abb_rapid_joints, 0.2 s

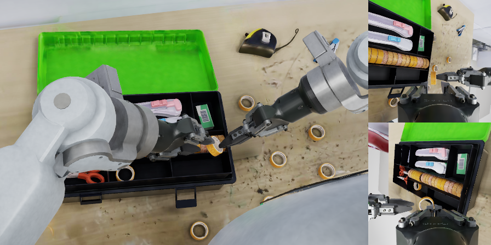R joints -7 25 -72 112 127 -34 8, 284 -77 167, -5 70 -71, 5 -71 -70, 3. L joints 66 -51 1 -121 -131 41 -57, 280 -31 201, 5 -70 -71, 4 -71 70, 29. Camera 26 194 932, 37 -25 -90, -26 -95 16
T_ROB_R: MoveAbsJ [-6.6,24.9,-72.3,111.8,127.0,-33.6,8.2], vmax, fine, tool0;
T_ROB_R: g_MoveTo 3.0;
T_ROB_L: MoveAbsJ [66.3,-51.2,1.1,-121.1,-131.5,40.7,-56.7], vmax, fine, tool0;
T_ROB_L: g_MoveTo 28.9;

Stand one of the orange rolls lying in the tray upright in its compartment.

T_ROB_R: g_MoveTo 0.0;
T_ROB_L: MoveAbsJ [64.5,-51.3,4.5,-119.0,-129.7,39.4,-53.9], vmax, fine, tool0;
T_ROB_L: g_MoveTo 28.1;
